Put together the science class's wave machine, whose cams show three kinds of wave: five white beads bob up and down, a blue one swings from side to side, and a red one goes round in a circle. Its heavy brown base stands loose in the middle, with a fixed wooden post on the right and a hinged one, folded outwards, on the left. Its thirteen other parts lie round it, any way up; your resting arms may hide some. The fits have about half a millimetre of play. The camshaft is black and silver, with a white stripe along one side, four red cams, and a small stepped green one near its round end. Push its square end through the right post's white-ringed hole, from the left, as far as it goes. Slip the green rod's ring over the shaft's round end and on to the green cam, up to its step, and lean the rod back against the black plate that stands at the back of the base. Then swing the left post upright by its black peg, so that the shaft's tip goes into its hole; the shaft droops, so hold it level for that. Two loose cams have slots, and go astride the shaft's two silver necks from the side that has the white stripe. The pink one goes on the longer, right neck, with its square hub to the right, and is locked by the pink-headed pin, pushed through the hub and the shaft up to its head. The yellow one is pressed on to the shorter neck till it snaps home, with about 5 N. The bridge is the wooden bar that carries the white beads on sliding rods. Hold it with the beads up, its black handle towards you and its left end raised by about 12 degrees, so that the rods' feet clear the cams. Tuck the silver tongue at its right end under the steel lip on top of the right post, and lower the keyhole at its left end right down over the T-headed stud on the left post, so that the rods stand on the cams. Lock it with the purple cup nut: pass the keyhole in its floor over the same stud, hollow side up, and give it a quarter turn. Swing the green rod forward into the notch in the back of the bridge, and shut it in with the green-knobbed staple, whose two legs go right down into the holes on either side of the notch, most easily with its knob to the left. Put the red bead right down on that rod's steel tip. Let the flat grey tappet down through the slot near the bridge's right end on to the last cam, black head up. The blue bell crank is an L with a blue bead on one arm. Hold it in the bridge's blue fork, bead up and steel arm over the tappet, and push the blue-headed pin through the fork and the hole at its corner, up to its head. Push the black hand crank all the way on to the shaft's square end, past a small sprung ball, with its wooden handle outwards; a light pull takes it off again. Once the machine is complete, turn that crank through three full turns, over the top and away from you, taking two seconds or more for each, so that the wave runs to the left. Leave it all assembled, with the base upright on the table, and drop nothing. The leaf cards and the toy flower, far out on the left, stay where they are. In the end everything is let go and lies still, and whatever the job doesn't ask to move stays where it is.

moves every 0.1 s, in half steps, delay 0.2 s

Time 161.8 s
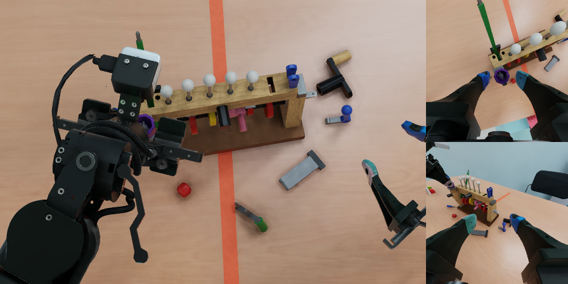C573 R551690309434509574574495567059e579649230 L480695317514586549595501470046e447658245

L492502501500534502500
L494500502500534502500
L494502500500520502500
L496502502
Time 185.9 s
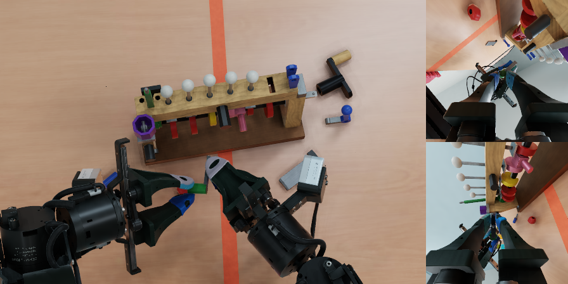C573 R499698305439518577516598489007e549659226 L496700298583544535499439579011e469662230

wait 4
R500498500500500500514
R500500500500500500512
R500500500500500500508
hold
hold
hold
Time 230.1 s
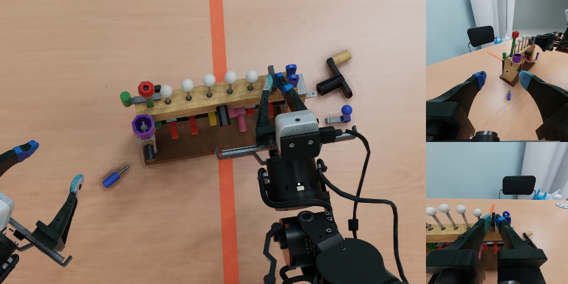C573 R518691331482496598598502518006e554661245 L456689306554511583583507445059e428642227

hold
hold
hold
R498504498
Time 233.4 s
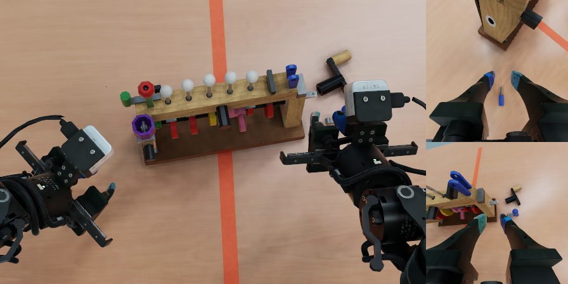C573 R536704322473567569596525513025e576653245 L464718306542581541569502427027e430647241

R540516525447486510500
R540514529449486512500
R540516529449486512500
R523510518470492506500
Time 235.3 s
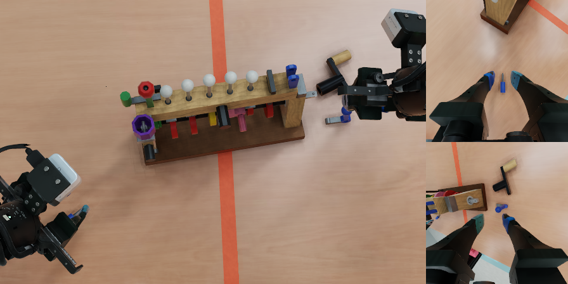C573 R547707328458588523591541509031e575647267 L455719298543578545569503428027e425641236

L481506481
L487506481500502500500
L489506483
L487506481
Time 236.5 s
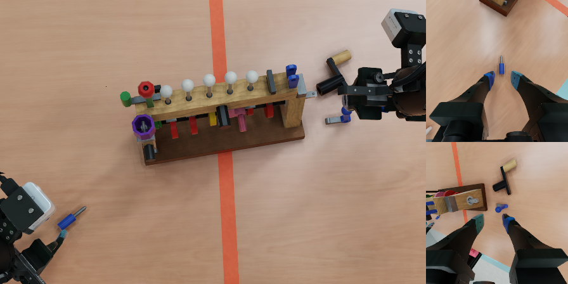C573 R547707328458588523591541509031e575647267 L449721292544578545569503428027e423638235

R500506500 L502506502
R498512500 L504510504
R496516500 L506512506
R496518500 L510512505502502500500
R498516502 L510512503
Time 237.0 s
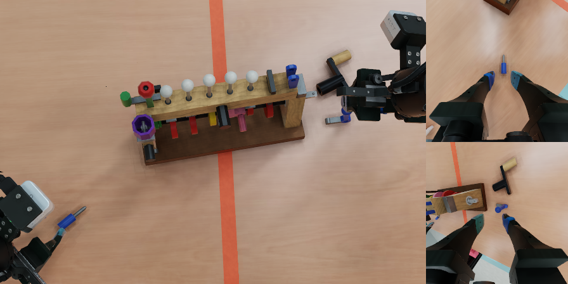C573 R546709327457588522590542508031e575647267 L449722293543578546570504428027e424639235

R498512502 L508512503
R498512504 L508510505
R498514504 L506510502
R498514504 L506512502
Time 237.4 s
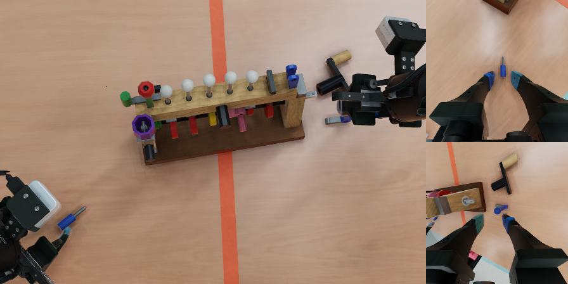C573 R546712327457588522590542508031e573648268 L450724293543578546569504428027e425641236

R498510506500500498500 L506510500
R498510506 L506510500
R498510506 L506514502
R498510504 L506514502
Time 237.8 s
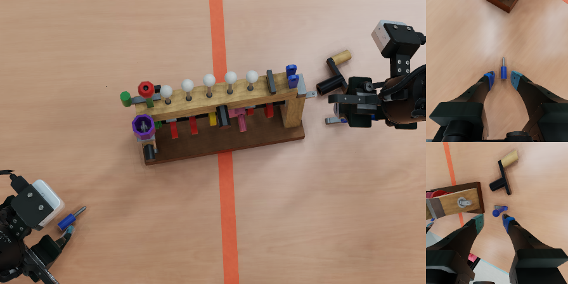C573 R545714328458588522591541508031e572648269 L450725294543578546569504428027e426642237

R498512504 L504508500
R498512504 L502502498
R500510504 L502502498
R500504504 L504502498
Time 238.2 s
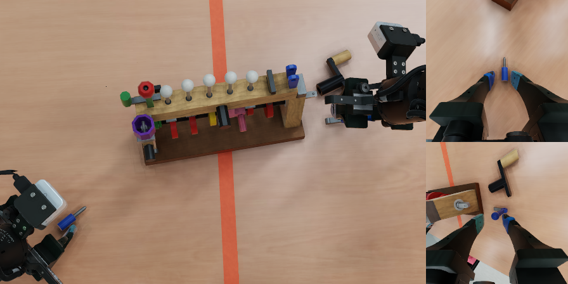C573 R545717328458588522591541508031e570649270 L450727295543578546570504428027e427643238

L504502498
L504500498
hold
hold
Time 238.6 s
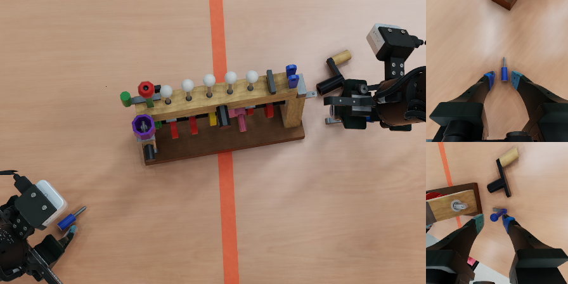C573 R545717328458588522591541508031e569649271 L451727294543578546569504428027e427643238

hold
hold
hold
R500500500500500500469 L500500500500500500473
R500500500500500500469 L500500500500500500473
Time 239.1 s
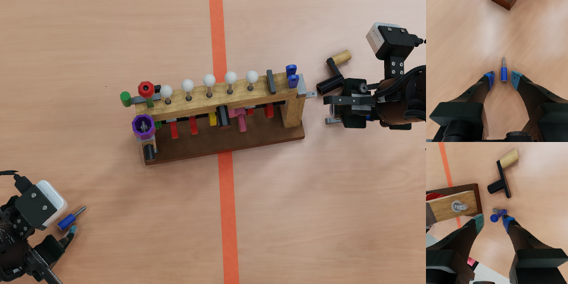C573 R544717328458588522591541508031e569649271 L451727294543578546569504428027e427643238

R500500500500500500483 L500500500500500500486
R500500500500500500487 L500500500500500500491
R500500500500500500487 L500500500500500500491
R500500500500500500487 L500500500500500500491
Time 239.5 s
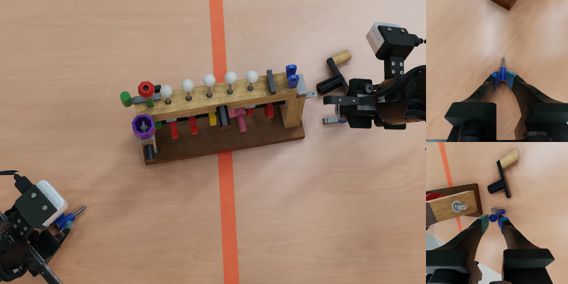C573 R544717328458588522591541508014e570648270 L451727294543578546569504428010e427643237

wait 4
R502470498500502502490 L508472501500496498491
R502440498 L514444501502494494491
R502404502502502504490 L554436508509482481491
R498386502 L589444510512470469491
R494378502504498506490 L618452508509468459491
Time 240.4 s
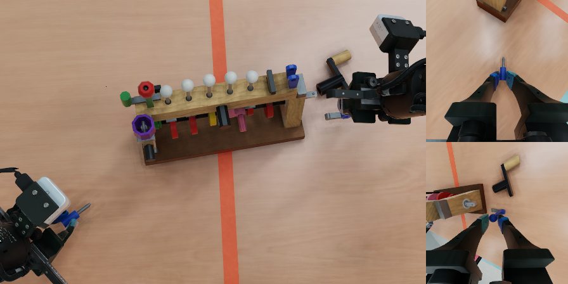C573 R545707328458588521591542507014e574647268 L454719296543574551574503433010e426641234

R492376499503498508490 L615454512505466458491
R476382502501498510490 L606452526501464458491
R457384509503496512490 L608450528497464456491
R419424510503492516490 L604452534493462453491
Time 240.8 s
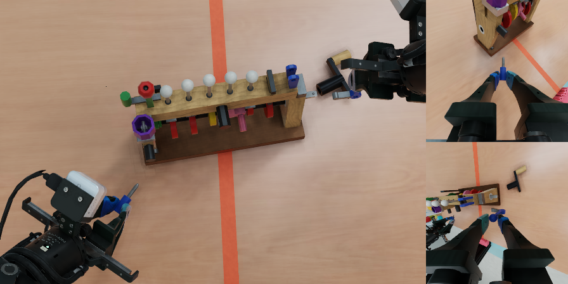C573 R543684328454586521589546507014e579644268 L477710298549559564586481452010e430645230

R397464513501490520490 L602452535491460453491
R415502504497488520490 L597456539487462455491
R454520501497490516490 L599458539485464453491
R490516501498496506490 L597460545483466453491
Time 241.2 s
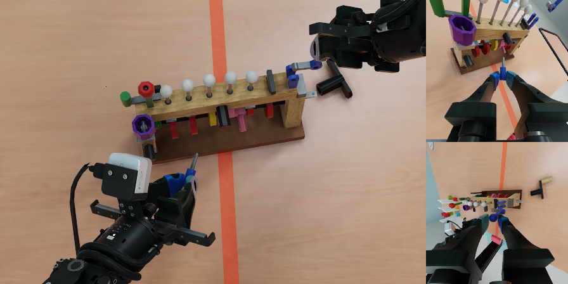C573 R525674329441579517581558514014e576643272 L498701304547548574584451477010e443654228

R498508500 L597460549481468453491
L594470555473472454491
L592476561469478454491
L555486550480486472491
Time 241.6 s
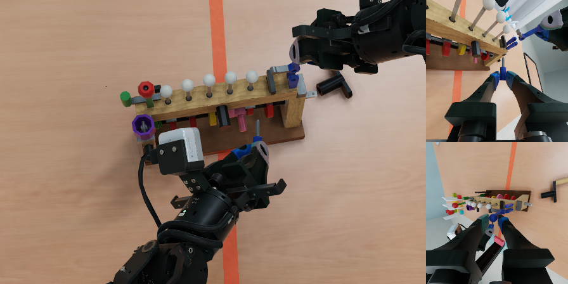C573 R524676330439578516579559515014e573644274 L520693313546543577565424504010e460661231

Re492508497 L519498535491492489491
Re492508497 L499508518494494498491
L495508508e495500512
R502504496 Le491500509
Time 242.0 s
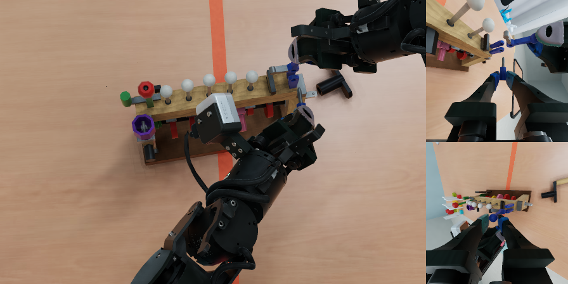C573 R524675331439577517579559515014e572645274 L527691320547544577554417515010e471663236

R502504496
L496504502
L498504500
hold
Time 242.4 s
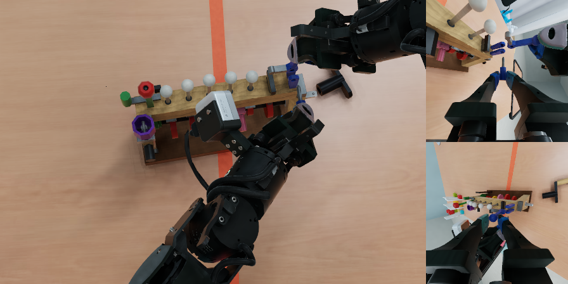C573 R524676330439577516579560515014e572645274 L528691320547544577553417515010e471663237

hold
hold
hold
hold
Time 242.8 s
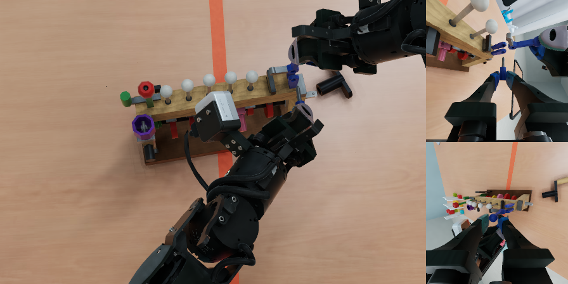C573 R524676330439577516579560514014e572645273 L527691320547544577553417516010e470663238

hold
R500500504500500502490
R499502508498502504490
R500500506
R500498504
R500494504
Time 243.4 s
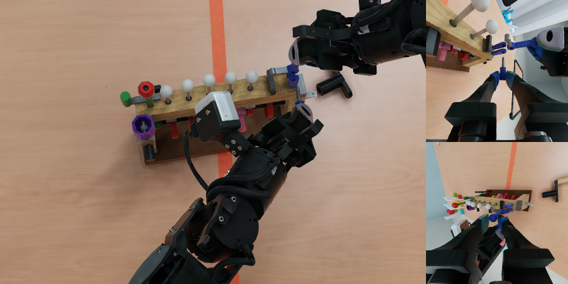C573 R525677330438577515579560513014e572645273 L527691320547544577553417516010e470663238

R500494504
R500494504
R500494504
R500496504
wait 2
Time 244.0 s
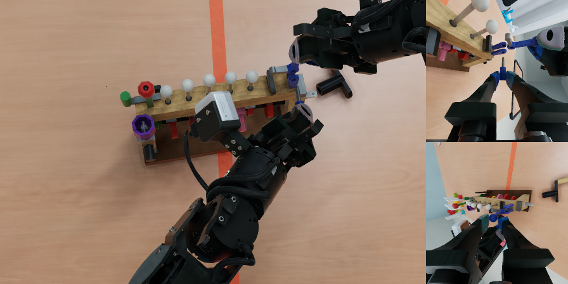C573 R525677331438577516579560513014e572645274 L527691320547544577553417516010e470663238

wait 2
R500504500500500498490
R502510500
R502512498
R500514498498500498490
R500512496
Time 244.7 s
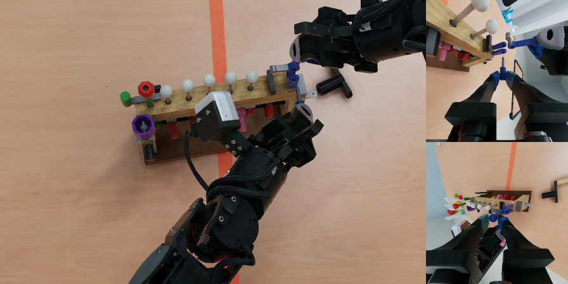C573 R525677331438577516578560514014e572645274 L527691320547544577553417516010e470663238

R500512496
R500514498
R500520498
R500520496
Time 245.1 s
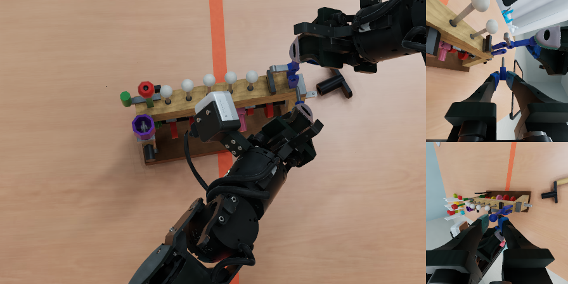C573 R525678331438577516579560514014e571645274 L527691320547544577553417516010e470663238

R500500500500500500490
hold
hold
R500504498
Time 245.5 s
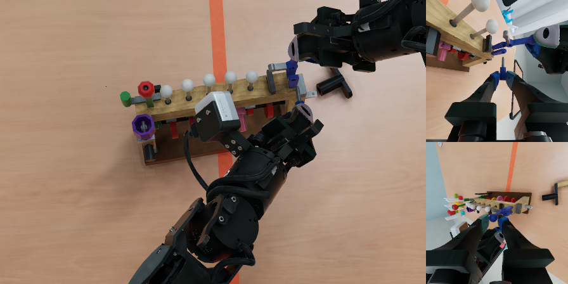C573 R524678332437576516578561514014e571645274 L527691320547544577553417516010e470663238

R500502498496500496490
R502498498494502494490
R502498494496502496490
R505500492
R502500494
R504504496
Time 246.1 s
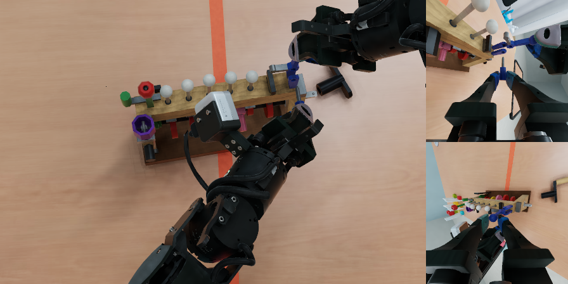C573 R524677331439578515579559513014e571645274 L527691320547544577553417516010e470663238

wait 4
R500504498498502502490
R500504498
R498506498
R498508496
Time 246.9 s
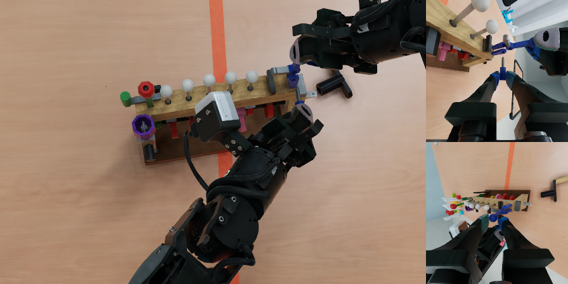C573 R525678331439578515580559513014e571645274 L527691320547544577553417516010e470663238

R500508496500498500490
R500508496
R500510498
R500512498
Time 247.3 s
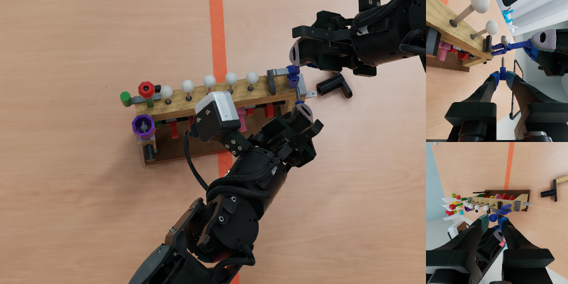C573 R525679330439578515579559513014e572645273 L527691320547544577553417516010e470663238

R500512498
R500510498
R498510498
R496512498
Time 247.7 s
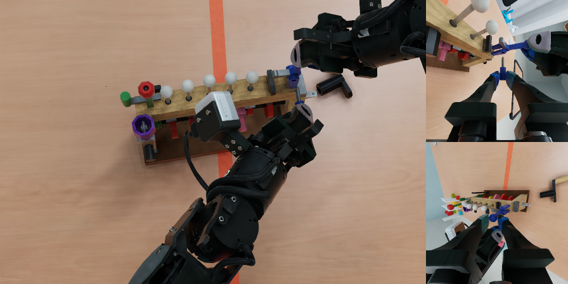C573 R525680331439578516579559513014e571646273 L527691320547544577553417516010e470663238

R496508498
R498506498
R498504498
R498504498
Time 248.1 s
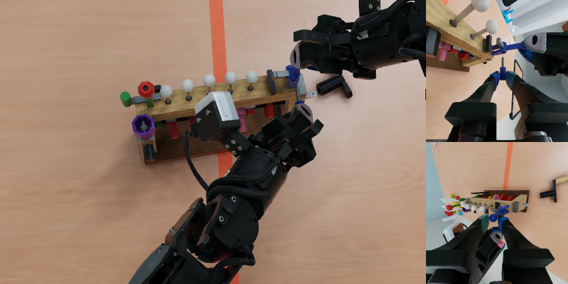C573 R525681331439578516579560512014e571646273 L527691320547544577553417516010e470663238

R496502498
R496502498
R498502498
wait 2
R498500498498502498490 L496500502504502502491
L494502506506504504491
L493502508508504503491
L496500506508502501491
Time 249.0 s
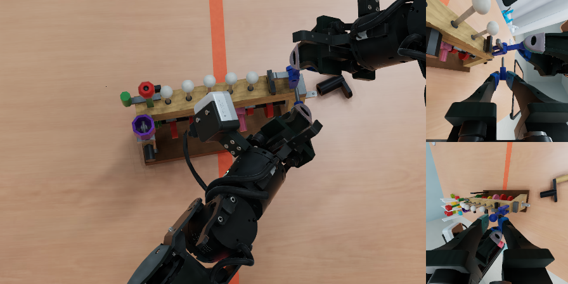C573 R525682330440578516580559512014e571646273 L526692321547544577554417515010e470663238

hold
Le491500507
Le491500507
hold
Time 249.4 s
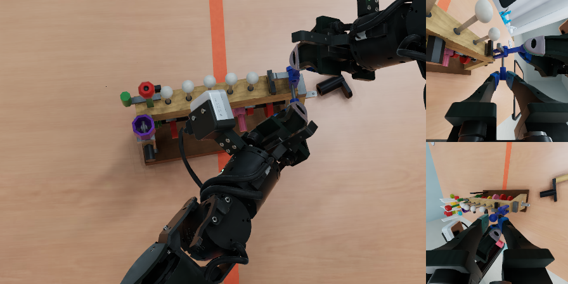C573 R525682330440578516580559512014e571646273 L526692321547542578554417512009e469663238

hold
hold
R500498500502500502490 L504500498500498500491
R500496498502498504490 L506500498502494500491
L504502496
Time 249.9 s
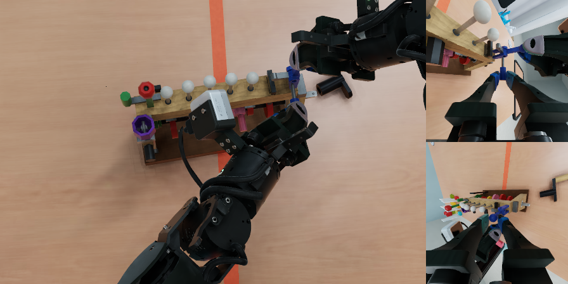C573 R525682330440578516580559512014e571646273 L526692322547541578555417511009e468663239

L504502496
hold
hold
hold
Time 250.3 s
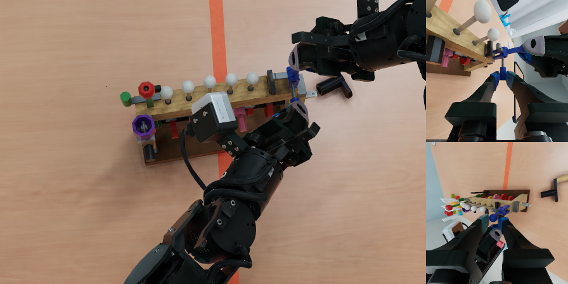C573 R525681330439578516579560512014e571646273 L526692322545541579555417512009e469663239

hold
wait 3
R500500504 L502496498
R498500506502498498490 L504490498504500500491
R498500506 L504492500
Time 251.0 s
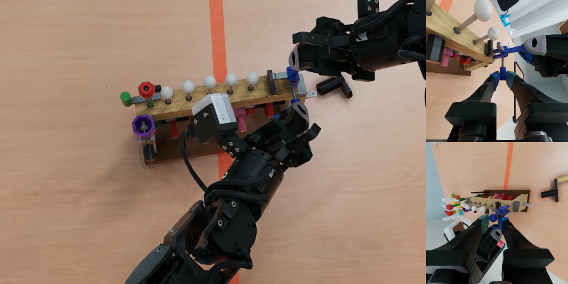C573 R525681330438577516579560513014e571646273 L526692321545541579555417512009e469663239

R498500504 L502494500
R498500504
R498500504
R498498504
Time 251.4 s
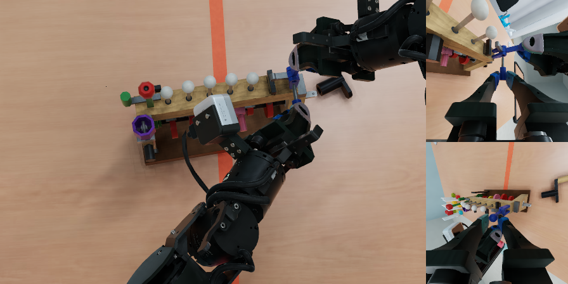C573 R525681330438577515579560513014e571646273 L527691321545540580555417511009e469663238

R500498504
R500498504
R500498504
hold
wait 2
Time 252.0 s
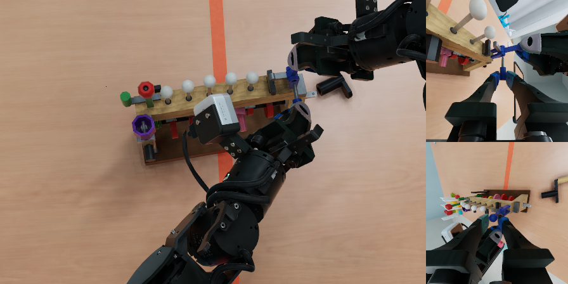C573 R525681330439578515579560514014e571646273 L527691321545540580555417511009e469663238

hold
R504496504500502502490 L496502504498504500491
R506494506 L493504508494506502491
R504496504 L495500512
R502496502 L495496516
L497500512
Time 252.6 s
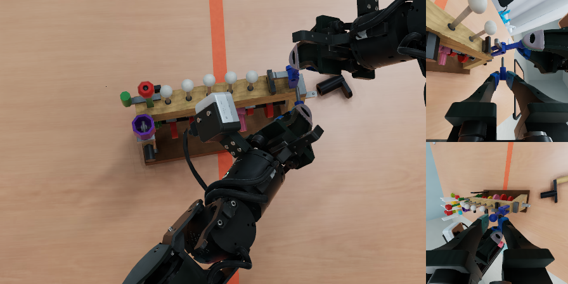C573 R525681331439578515579560513014e571646273 L527691322547542578556418510009e468663239

L497502510
L495500510
L495498512
L495498514
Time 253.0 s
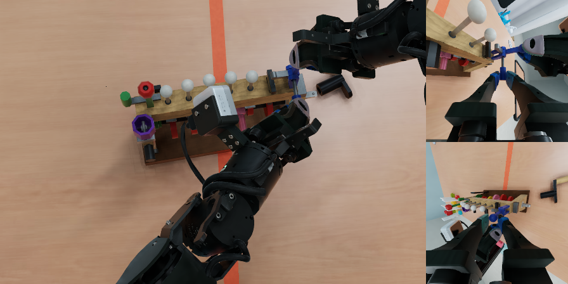C573 R525681331439578515579560513014e571646274 L527691323547542578556418510009e468663240

L495500512
L497500512
L497498512
L495498514
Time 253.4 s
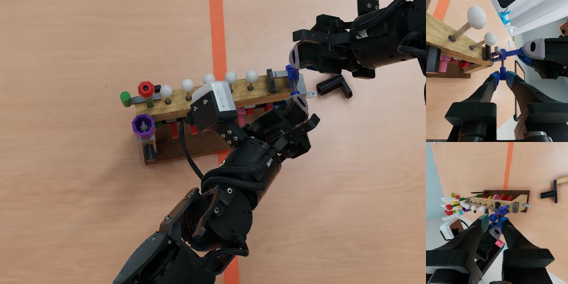C573 R525681331439578515579560513014e571646274 L526691324547542578556418510009e468663241

L495498514
L495498514
L495500514
L495500514
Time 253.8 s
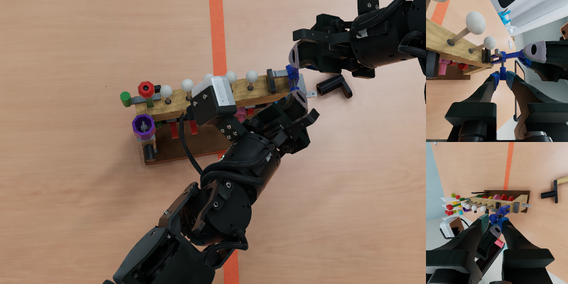C573 R525681331438577515579560513014e571646274 L526691325547542577556418510009e468663243

L495498514
L491498513
L489500513
L489500513
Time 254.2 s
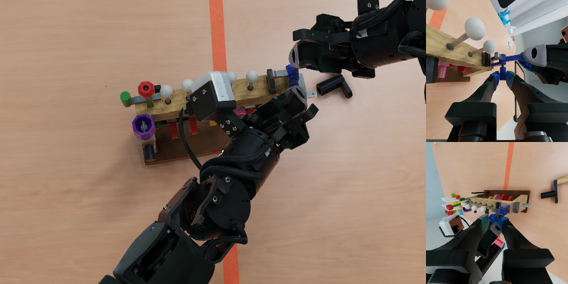C573 R525681331438577515579560513014e571646274 L526691326548542577556418510009e468663243

L500500500500500500491
hold
hold
hold
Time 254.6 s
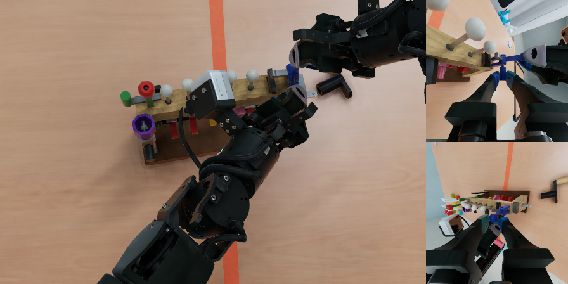C573 R525681331439577515579560513014e571646274 L526691327548542577556418510009e468663244

L496496506
L495492508
L497492508
L497494510
L497494512
L499492514
L495494514
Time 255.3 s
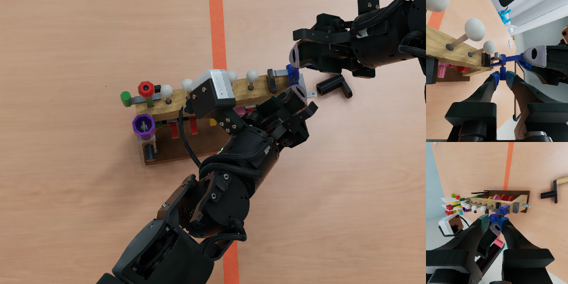C573 R525681331439577515579560513014e571646274 L526691327548543576556418511009e468663244

L500500500500500500491
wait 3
L502500502502498500491
L504500502504494500491
L506500500506492500491
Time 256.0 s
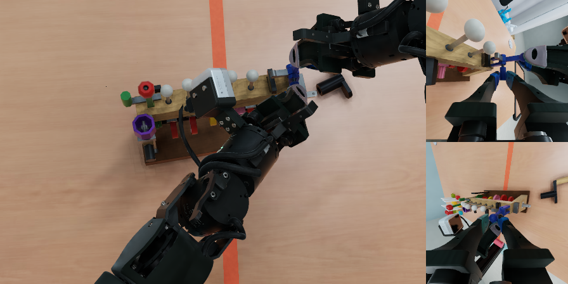C573 R525681331439577515579560513014e571646274 L526691327548543576556418511009e469663244

L504498500506494500491
L504498500504494500491
L504498500506494500491
L504498504
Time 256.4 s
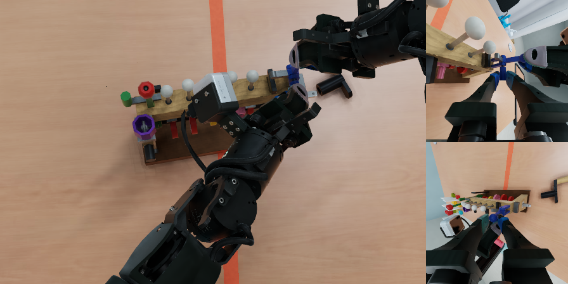C573 R525681331438577515579560513014e571646274 L526692327544541580556418511009e470663243

L501498508e493498512
L499496508e491498513
L501494508
L497496508
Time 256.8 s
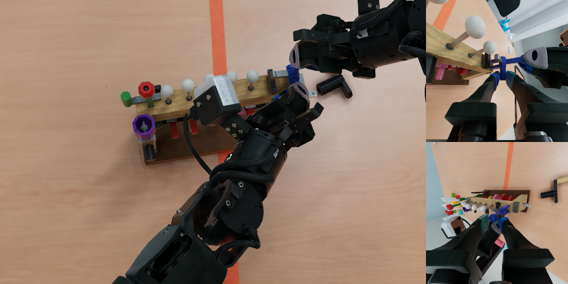C573 R525681331438577515579560513014e571646274 L526692328542540582556418511009e471663244

L495498512500500500491
L495496510
L500500500
hold
